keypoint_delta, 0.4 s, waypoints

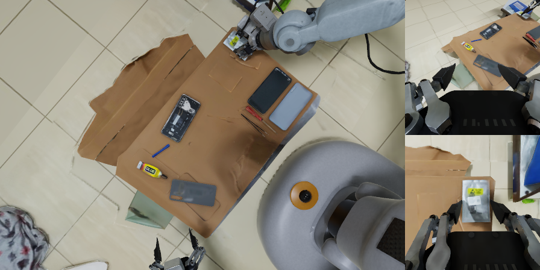R 133 945 373, -31 92 25, 63 0 77, 64. L -83 804 -233, -23 68 69, 95 0 32, 92. Camera 966, 0 100 6, 100 0 0

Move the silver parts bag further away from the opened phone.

R499511501509501511492500490 L500501500500498500501499500
